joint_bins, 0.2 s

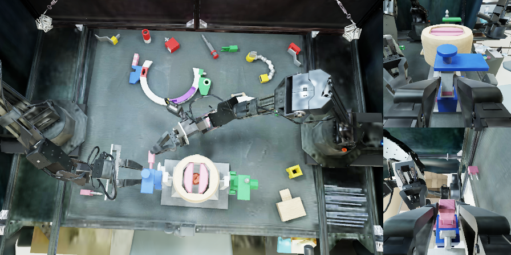R joints -4 34 19 141 59 -69, -87 115 124, -49 87 -3, 2 -2 -100, 21. L joints -50 -8 57 113 51 -141, -165 121 169, -3 -96 -27, -100 3 0, 16. Camera -254 -10 1008, 27 1 -96, 4 -100 0

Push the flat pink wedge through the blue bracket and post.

128 128 128 128 128 128 0 127 128 128 127 129 128 0
